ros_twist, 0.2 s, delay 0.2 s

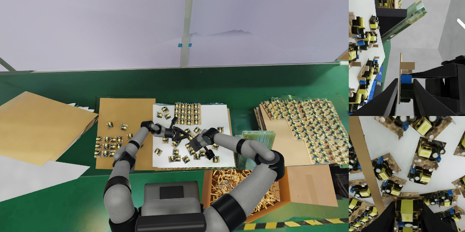R 355 -153 98, 19 11 -97, -60 80 -2, 25. L 404 -109 90, -19 -98 2, 2 2 100, 16. Camera 63 -5 1163, 40 -3 -91, -4 -100 1

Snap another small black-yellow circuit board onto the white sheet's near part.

right_twist: {linear: {x: -0.004, y: -0.003, z: 0.001}, angular: {x: -0.02, y: -0.01, z: -0.02}}
right_gripper: {position: 0.000}
left_twist: {linear: {x: 0.000, y: 0.000, z: 0.000}, angular: {x: 0.00, y: 0.00, z: 0.00}}
left_gripper: {position: 0.000}
